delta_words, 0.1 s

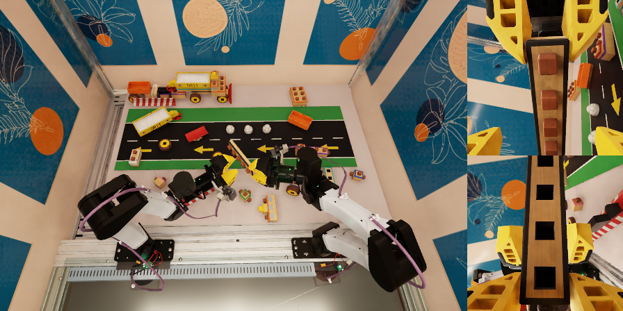R 62 755 380, -95 20 23, 16 97 -16, 31. L -4 768 401, 85 -5 52, 15 98 -14, 65. Camera 943, 0 87 50, 100 0 0

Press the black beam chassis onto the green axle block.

R right 0 tipaway 0 close 31 L right 9 down 3 away 10 tipnear 2 cw 1 open 1
